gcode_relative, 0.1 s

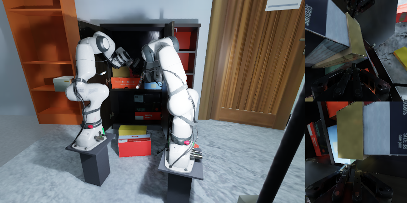R 719 -3 687, 89 16 -43, 43 -1 90, 15. L 734 220 682, 43 -48 -76, -82 14 -56, 1. Camera -730 -333 921, 91 26 -33, 27 -96 1

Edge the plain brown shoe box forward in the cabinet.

T1 G91 G1 X2.2 Y0.3 Z-0.8 A0.0 B0.0 C0.0 S15.3
T2 G91 G1 X1.2 Y-1.5 Z-1.9 A0.0 B0.0 C0.0 S0.1
